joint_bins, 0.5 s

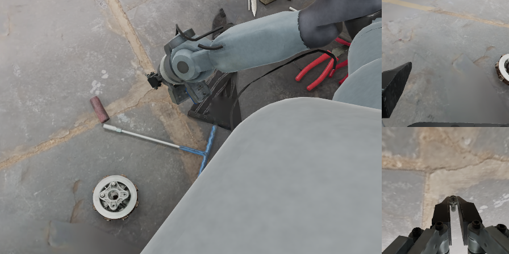R joints -34 40 -41 77 -79 12 -29, 478 -315 60, 45 4 -89, 21 96 15, 10. L joints 115 -74 -29 -123 -10 14 -1, 295 202 237, 80 -14 -58, -16 -99 1, 101. Camera 88 28 1203, 19 -25 -95, -80 -61 0

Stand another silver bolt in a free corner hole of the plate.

103 118 150 160 173 89 126 0 128 128 128 128 128 128 128 255
